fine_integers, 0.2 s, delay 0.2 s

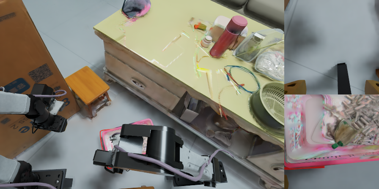R 117 -10 261, 36 -7 -93, 26 -95 17, 82. L 220 290 368, 4 1 -100, -18 -98 -2, 51. Camera -11 -5 1069, 49 -13 -86, -6 -99 11
11726,-989,26133,29440,4333,5262,8233,21982,29001,36822,-31141,2841,-644,5082

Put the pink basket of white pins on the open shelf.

10272,3068,22792,29282,4308,5605,8314,22557,28837,37402,-31342,2701,-1049,5164
